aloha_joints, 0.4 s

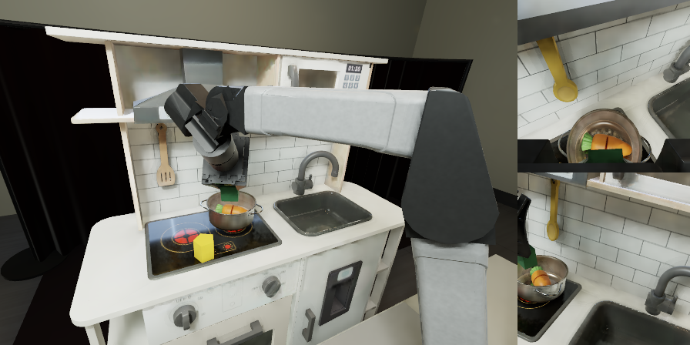R joints 32 108 106 -51 46 43, 436 152 118, 73 -39 -55, -47 -89 1, 35. Camera -28 305 354, 83 -40 -38, -42 -91 5
[0.557, 1.881, 1.844, -0.887, 0.806, 0.753, 0.47]

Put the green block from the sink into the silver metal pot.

[0.553, 1.919, 1.850, -0.889, 0.833, 0.780, 0.36]
